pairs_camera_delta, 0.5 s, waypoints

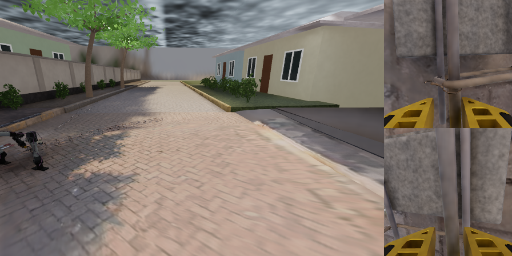R -2205 278 2555, -22 83 51, 75 48 -45, 20. L -2346 272 2569, 47 79 40, 78 -15 -61, 20. Camera 1122, 0 -96 -28

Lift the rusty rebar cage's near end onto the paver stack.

R: position x=+3 y=-1 z=-8 rotation rx=-0.6 ry=-2.1 rz=-1.7 grip=+18 | L: position x=-3 y=-1 z=-12 rotation rx=-3.0 ry=+0.6 rz=+0.0 grip=+16
